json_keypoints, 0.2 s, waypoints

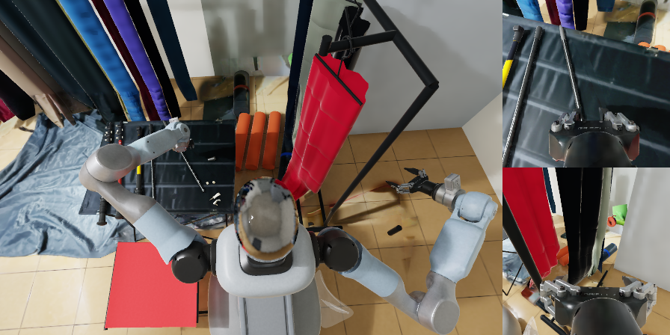R 306 -568 220, 70 39 -60, 49 -87 0, 104. L 575 325 94, 34 10 -93, 24 -97 -2, 35. Camera -133 29 1232, 46 -1 -89, -7 -100 -2
{"right": {"points": [222.4, -615.8, 291.9, 276.1, -514.5, 220.7, 336.6, -622.3, 220.3]}, "left": {"points": [534.5, 313.1, 206.0, 581.8, 298.6, 93.3, 568.8, 352.1, 94.4]}}

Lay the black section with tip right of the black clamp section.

{"left": {"points": [536.1, 333.9, 205.5, 588.2, 329.4, 93.9, 563.1, 379.1, 94.1]}}
